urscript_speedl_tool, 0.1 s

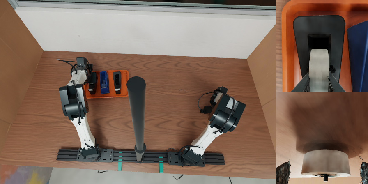R 535 999 343, 49 85 -22, 39 1 92, 77. L -316 951 596, -3 92 39, 100 2 4, 19. Camera 1025, 1 88 47, 100 -1 0

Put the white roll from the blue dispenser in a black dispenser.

speedl(in_tool([0.000, 0.000, 0.000, 0.00, 0.00, 0.00]), a=5) # right
rq_move(57) # right
speedl(in_tool([0.000, 0.000, 0.000, 0.00, 0.00, 0.00]), a=5) # left
rq_move(255) # left
